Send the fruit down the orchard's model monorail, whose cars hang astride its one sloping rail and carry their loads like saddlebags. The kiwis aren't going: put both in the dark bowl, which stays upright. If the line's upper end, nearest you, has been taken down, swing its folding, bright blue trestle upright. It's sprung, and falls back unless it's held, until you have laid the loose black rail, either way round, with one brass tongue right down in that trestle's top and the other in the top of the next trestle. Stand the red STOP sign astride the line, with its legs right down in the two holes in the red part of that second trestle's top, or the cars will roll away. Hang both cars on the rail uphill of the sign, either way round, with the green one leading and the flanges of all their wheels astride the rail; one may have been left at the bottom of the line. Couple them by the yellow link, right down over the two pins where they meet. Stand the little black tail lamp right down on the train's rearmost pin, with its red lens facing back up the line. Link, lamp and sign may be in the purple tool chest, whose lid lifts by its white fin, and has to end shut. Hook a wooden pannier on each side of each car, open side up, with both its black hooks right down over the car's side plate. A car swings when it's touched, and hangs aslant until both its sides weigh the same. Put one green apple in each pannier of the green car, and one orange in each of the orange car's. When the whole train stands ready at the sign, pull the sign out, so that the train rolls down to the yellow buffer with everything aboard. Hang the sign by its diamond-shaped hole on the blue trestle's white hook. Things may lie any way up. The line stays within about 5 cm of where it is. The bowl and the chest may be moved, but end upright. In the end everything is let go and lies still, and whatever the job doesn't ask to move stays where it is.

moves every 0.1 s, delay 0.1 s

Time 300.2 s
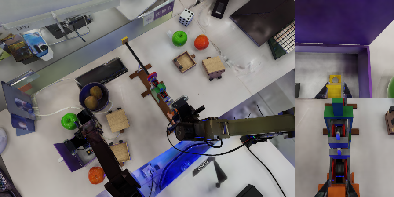C576 R532724292465574557584498555017 L423759259448580471441491580017

R500500500500500500513 L510464504500504501490
L519465508500508501490
L521469510500509502490
R504493496 L524473512500511502490
R507487491 L526476512500512502490
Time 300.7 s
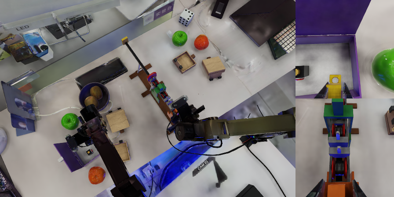C576 R532724292465575557584498555030 L430747263446581477449490585017

R510483489500499500500 L527475515501513503490
R508485494 L518480511501509503490
R514489501501496500500 L518481511501509503490
R521490505501492500500 L521480512500511503490
R524489506500489500500 L526475515501513504490
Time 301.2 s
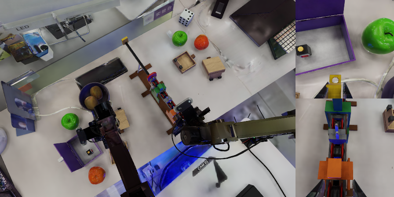C576 R537720288464576555581497558030 L441740269442580488465489593017

R515492505500491500500 L519480512501510503490
R514496505500490499500 L518480511501509504490
R518497508500488499500 L520479511501510504490
R522495509500487499500 L527475515501513504490
R514495506500490500500 L518480511501509504490
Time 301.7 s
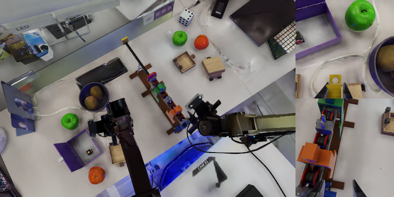C576 R548717291457577547571496571030 L454733277439579501483486598017

R513497506500489500500 L517481510501509504490
R517498508500488499500 L519478512501510504490
R521496510501486499500 L526473516502513504490
R514497506501489500500 L519479511501509504490
R512498506500489500500 L518479510501509503490
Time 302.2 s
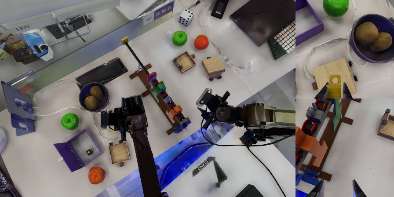C576 R557717295452578539558495581030 L466726284439578513502485599017

R514499509500488499500 L520478511501510504490
R518498511500486499500 L526475514501513504490
R512499506500488499500 L519479510501509503490
R511502507500488499500 L518480509501509503490
R513504512500486498500 L522480511501511503490
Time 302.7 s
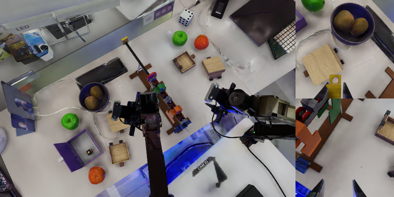C576 R565717300448580531544494590030 L477719290440576524519484597017

R514504514500484499500 L529478515501514503490
R512506515500482499500 L532479515500515502490
R510508517500481498500 L531482514499516502490
R508508516500482498500 L528487513498514502490
R504510519500481499495 L530490513498515502490
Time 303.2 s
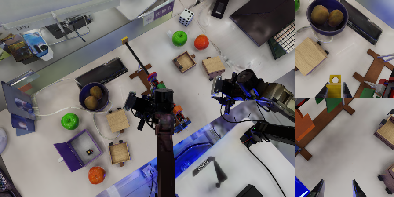C576 R572721309446582518524495597030 L491711297445575538541484590017

R502512524500480499495 L532491512497516502490
R500510520500483500500 L527493510497514501490
R497511520501483500500 L524497508496513501490
R494513524501483501500 L525500507495514501490
R494516527500484500500 L524500506495514501490
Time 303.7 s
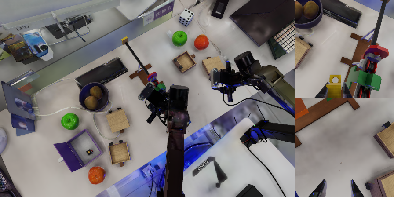C576 R574728320447584504500496600026 L505709303454576546561489579017

R492515526500484500500 L526501505495514501490
R490516527500485501500 L524502505495513501490
R490518527499485500500 L524503505495513501490
R492510517500489501500 L515501503497509500490
R492510517500489501495 L512500502498507500490
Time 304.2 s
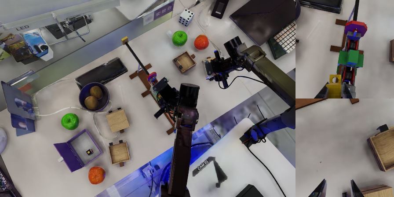C576 R571737334450586492479497598026 L517712305464580548576495565017

R491512522499488501495 L512499502498507500490
R491519528498487500500 L514500503497509501490
R494511515498490501500 L511500502498506501490
R493509515499490501500 L505498500499503500490
R492509518499490501500 L499497500
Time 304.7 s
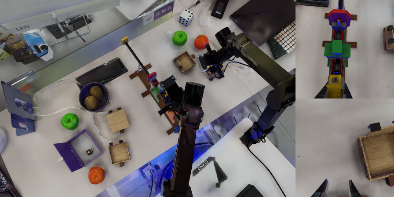C576 R568745345454587484463498593022 L523713306469582548583498556017

R493513520498490500500 L498496500
R495511515498491500500 L499497500
R497505508499494501500 L499497500
R498503506499495501500 L498497500
R497503507499496501500 L498497500
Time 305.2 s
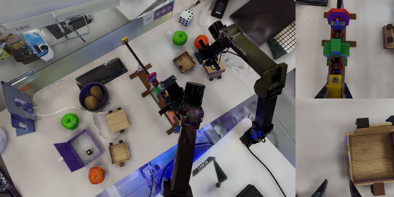C576 R565750354457587478452498588022 L523713306470583548583498556017

R498504506498496500500 L498497500
R499503504498496500500 L498497500
R499502503498497500500 L498497500
R499502504499497500500 L499497500
R499502504 L499497500
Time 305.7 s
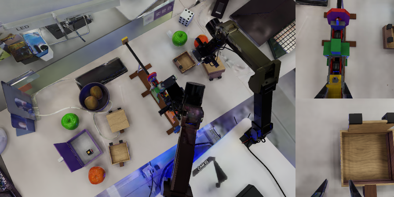C576 R564753357458587475447499585022 L523713306470583548583498556017

R500502503499498500500 L499497500
L499497500
L499497500
R501498499 L499497500
R501498499 L499497500
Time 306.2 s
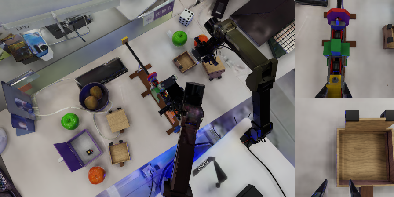C576 R563754359459587474445499584022 L523713306470583548583498556017

L499497500
L499498500
L499498500
L499498500
L499497500
L499497500
L499497500
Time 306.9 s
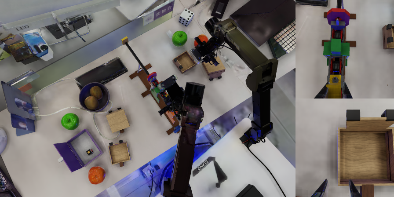C576 R564754359459587473445500584022 L523713306470583548583498556017

L499497500
L499497500
L499498500
L498498500
L499498500
L499498500
L499498500
L499498500
L499497500
L499496500
L499497500
L499497500
L500496500
L500495501
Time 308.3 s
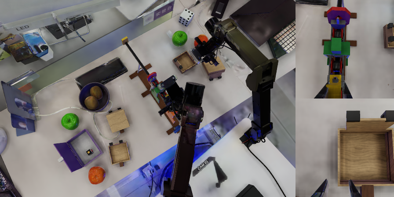C576 R564753359459587473445500584022 L523713306470583547583498556017

L499495501
L499497500
hold
hold
L499502499499497502490
L499505499497495503490
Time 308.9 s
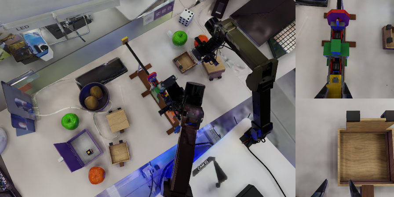C576 R564753359459587473445500584022 L523712306470582548583498556017

L497508497496495503490
L497508494496495503490
L497505494498495503490
L497505495498496503490
L498504496498497502490
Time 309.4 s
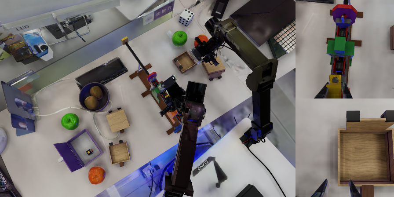C576 R564753359459587473445500584022 L523715305465583543580503560017

L497501497
L497500498
L497500499
L497500499
L498499499
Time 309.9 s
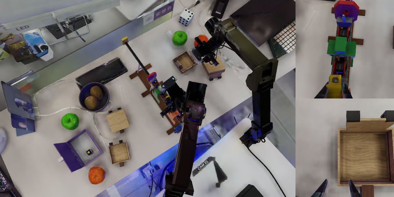C576 R564753359459587473445500584022 L523716305464584541579504561017

L498500499
L497499499
L497499499
L497499499
L497499499
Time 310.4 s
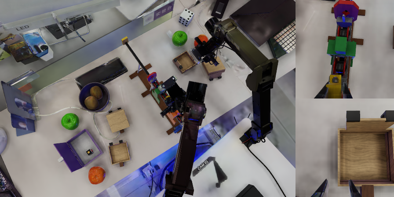C576 R564753359459587473445500584022 L523716305464584541579504561017

L497500499
L497499499
L497499499
L497498499
L497499499
L497498499
L497498499
L497498499
L497498499
L497497499
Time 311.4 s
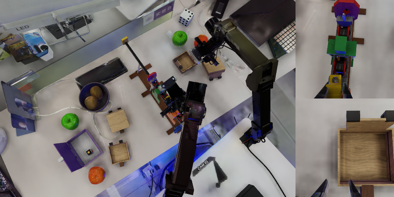C576 R564753359459587473445500584022 L523717305464584540579505561017

L497497499
L497496499
L497496499
L497495499
L497496500
L498497501
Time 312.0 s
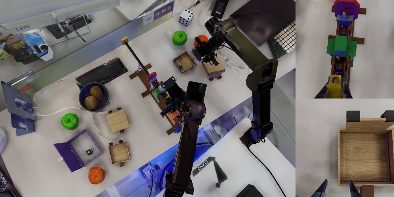C576 R564753359459587473445500584022 L523717305464584540579505561017

L498500501
L498502501
L498503501
L498502502
L499503503
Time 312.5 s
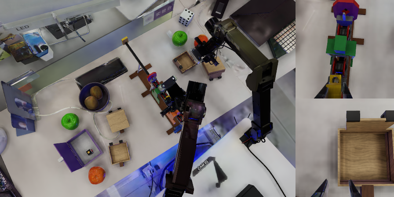C576 R564753359459587473445500584022 L523717305464584540579505561017

L499504503
L499506502
L499506501
L500500500
hold
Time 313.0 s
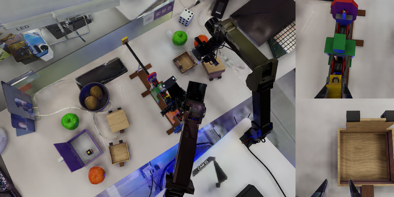C576 R564753359459587473445500584022 L523719306463583541579505562016

hold
hold
hold
hold
L500501500501500500514
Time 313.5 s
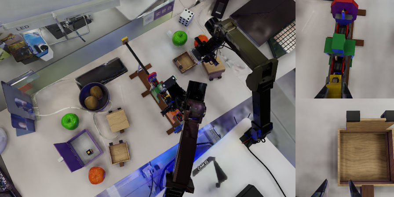C576 R564753359459587473445500584022 L523719306462583541578505562016

L500501500501501500513
L500500500500501500511
L500495501
L500495500
hold
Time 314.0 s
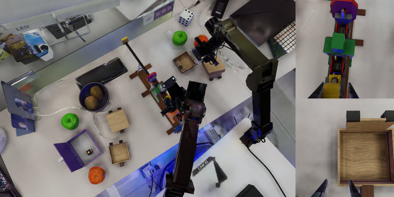C576 R564753359459587473445500584022 L523719306463583541578504562028

hold
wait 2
L503488491501499500500
L506479483
L492477478502492500500
L476482478502485500500
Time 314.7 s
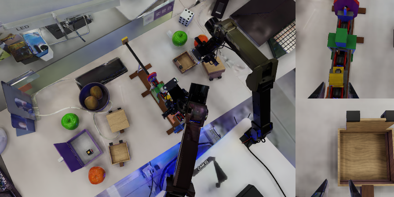C576 R564753359459587473445500584022 L524715302463583541578504562028

L474490484502485500500
L472495484502484500500
L470497482502484500500
L471496484503485500500
L468495484503484500500
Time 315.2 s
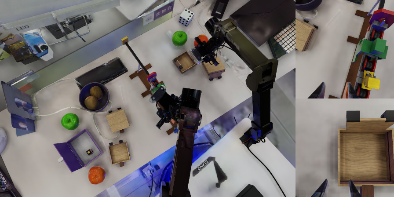C576 R564753359459587473445500584022 L513712294456584533562502578028

L467496483504483500500
L471497484503484501500
L469498484503484501500
L467501482502483500500
L470501483502485500500
